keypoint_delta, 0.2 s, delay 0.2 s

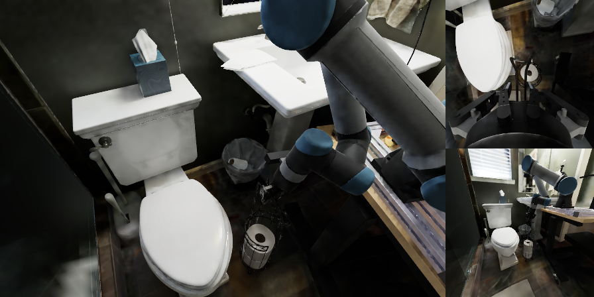R 164 655 393, -23 97 3, 92 20 34, 37. Camera 1275, 0 72 69, 100 0 0

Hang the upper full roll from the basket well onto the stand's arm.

R505478499496499499505501502
